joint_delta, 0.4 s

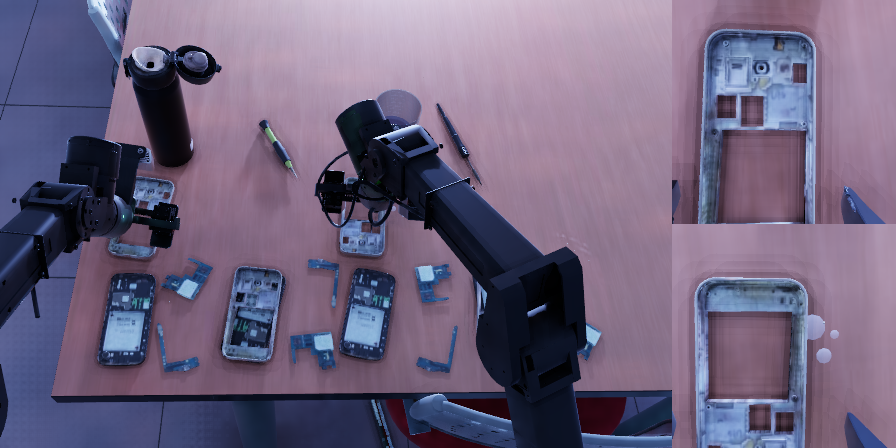R joints 19 134 117 -54 11 27, 514 -154 51, 35 -7 -94, -17 -99 1, 80. L joints -12 123 94 -31 1 4, 513 198 42, 47 -12 -87, -25 -97 0, 81. Camera 1 4 868, 51 -10 -86, -10 -99 6

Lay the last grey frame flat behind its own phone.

R450397363492455470501 L446420410509464447501
